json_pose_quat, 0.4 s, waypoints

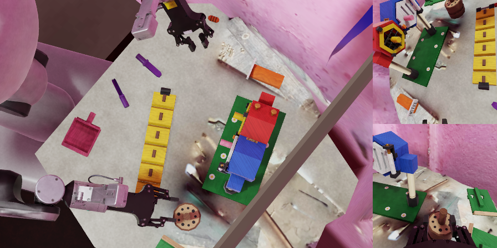R 414 -177 102, 96 14 -26, 16 -99 5, 36. L 364 193 110, 61 -40 -69, -80 -32 -51, 26. Camera 459 -202 1343, -5 17 -98, 96 29 0
{"right": {"position": [0.414, -0.177, 0.102], "rotation": [0.028, -0.788, -0.080, -0.610], "gripper": 0.036}, "left": {"position": [0.364, 0.193, 0.110], "rotation": [0.041, -0.712, 0.582, -0.391], "gripper": 0.026}}

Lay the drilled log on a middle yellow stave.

{"right": {"position": [0.412, -0.186, 0.100], "rotation": [0.052, -0.792, -0.062, -0.605]}}
